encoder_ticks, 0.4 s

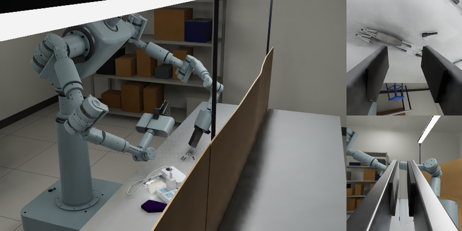R joints 5 56 -7 -79 32 -67 24, 389 -80 300, 8 88 47, 99 -10 1, 10. L joints -21 84 -5 -59 -98 73 -73, 475 56 56, -31 -40 -86, 49 -84 21, 42. Camera 1001 -1676 867, -32 88 -34, 94 34 0
2109,2684,1963,1148,2411,1290,2319,10,1809,3001,1992,1377,935,2874,1215,42

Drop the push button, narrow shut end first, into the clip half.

2109,2684,1963,1148,2411,1290,2319,3,1818,3053,1976,1503,866,2885,1184,42
